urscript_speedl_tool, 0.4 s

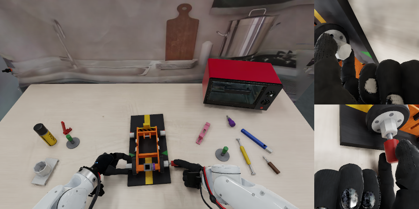R 65 658 292, -72 -1 69, 1 -100 0, 15, tips 1 -141 190, 6 -166 184, -4 -127 90, 6 -125 86, 10 -127 69. L -123 654 278, 87 48 -6, -7 25 97, 17, tips -19 144 188, -17 165 179, -11 134 94, -1 132 79, 10 126 67. Camera 699, -1 73 68, 100 2 0

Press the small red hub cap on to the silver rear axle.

speedl(in_tool([0.018, 0.002, 0.018, 0.00, 0.00, 0.00]), a=5) # right
rq_move(255) # right
set_thumb([0.000, 0.000, 0.000]) # right
set_index([0.000, 0.000, 0.000]) # right
set_middle([0.000, 0.000, 0.000]) # right
set_ring([0.000, 0.000, 0.000]) # right
set_little([0.000, 0.000, 0.000]) # right
speedl(in_tool([0.000, 0.000, 0.000, 0.00, 0.00, 0.00]), a=5) # left
rq_move(255) # left
set_thumb([0.000, 0.000, 0.000]) # left
set_index([0.000, 0.000, 0.000]) # left
set_middle([0.000, 0.000, 0.000]) # left
set_ring([0.000, 0.000, 0.000]) # left
set_little([0.000, 0.000, 0.000]) # left
